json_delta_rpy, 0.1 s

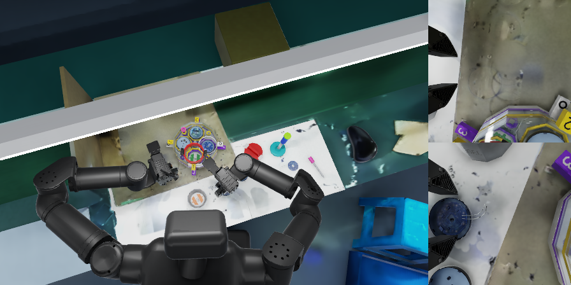R 299 -95 15, 0 1 -100, 71 -71 -1, 59. L 308 157 96, -1 0 -100, 47 -88 0, 40. Camera 76 -48 1329, 32 1 -95, 6 -100 1

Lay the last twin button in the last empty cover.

{"right": {"position": {"x": 0.5, "y": -0.4, "z": 1.1}, "grip": 0.55}, "left": {"grip": 0.38}}
